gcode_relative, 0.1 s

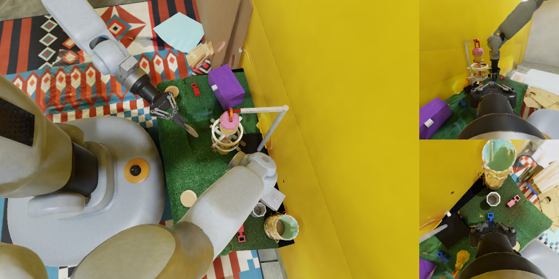R 535 -164 35, -2 0 -100, -73 -69 1, 19. L 410 41 190, 60 -73 -34, -77 -63 -1, 2. Camera 422 -247 848, 7 34 -94, 98 -19 0

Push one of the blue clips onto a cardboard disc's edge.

T1 G91 G1 X-13.7 Y6.4 Z14.8 A2.6 B4.6 C-3.6 S5.9
T2 G91 G1 X0.0 Y0.0 Z0.0 A0.0 B0.0 C0.0 S0.0
